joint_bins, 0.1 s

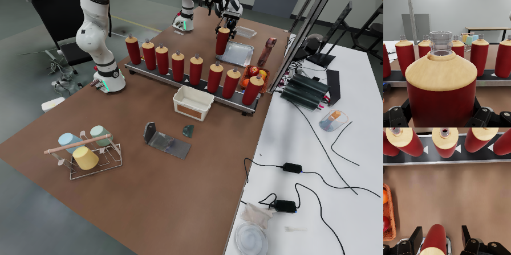R joints 30 25 19 -68 -8 91 136, 485 -72 411, -1 0 -100, -100 -3 1, 60. L joints -7 24 -22 -117 -95 125 142, 521 73 229, 0 -96 -26, -100 0 0, 77. Camera 835 -1113 772, -22 55 -81, 89 45 6

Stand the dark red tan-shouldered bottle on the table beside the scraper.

128 128 128 128 128 128 128 172 124 129 126 131 125 133 127 108
